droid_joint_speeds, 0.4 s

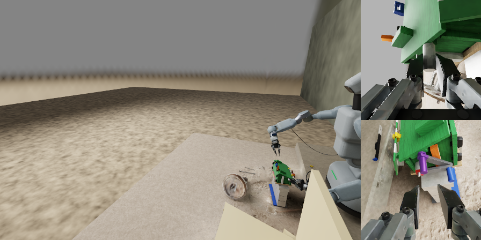R joints 3 53 -66 47 44 9 -78, 473 -167 334, -28 68 -68, 96 14 -25, 24. L joints 85 -54 -12 -77 71 -24 -38, 379 197 286, 79 -60 -12, -18 -3 -98, 15. Camera 602 1836 1219, 44 -86 -28, -89 -45 0

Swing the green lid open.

[0.00, 0.00, 0.00, 0.00, 0.00, 0.00, 0.00, 0.77, 0.18, 0.13, -0.12, -0.37, -0.39, -0.06, 0.53, 1.00]
